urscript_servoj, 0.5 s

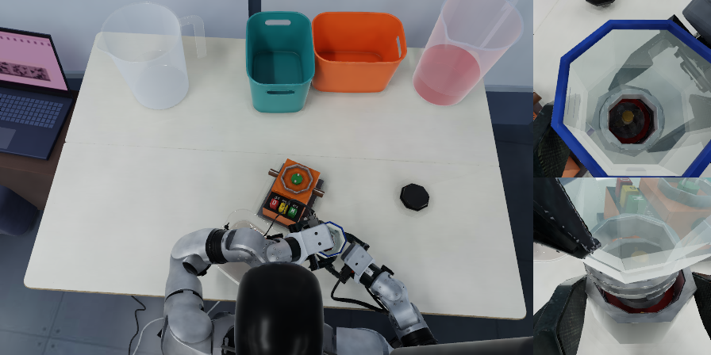R joints 18 -59 3 -28 32 -3 27, 231 -125 79, 63 72 -29, 77 -61 17, 64. L joints -66 19 -42 -30 -88 70 43, 222 -109 142, 36 -75 -56, -93 -34 -14, 69. Camera -16 21 990, 41 1 -91, 5 -100 1
servoj([0.3213, -1.0219, 0.0528, -0.4813, 0.5577, -0.0574, 0.4635]) # right
rq_move(57) # right
servoj([-1.1595, 0.3381, -0.7355, -0.5214, -1.5378, 1.2190, 0.7452]) # left
rq_move(41) # left

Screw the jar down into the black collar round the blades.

servoj([0.3240, -1.0225, 0.0438, -0.4960, 0.5694, -0.0686, 0.4658]) # right
rq_move(105) # right
servoj([-1.1682, 0.3399, -0.7361, -0.5214, -1.5317, 1.2092, 0.7432]) # left
rq_move(92) # left
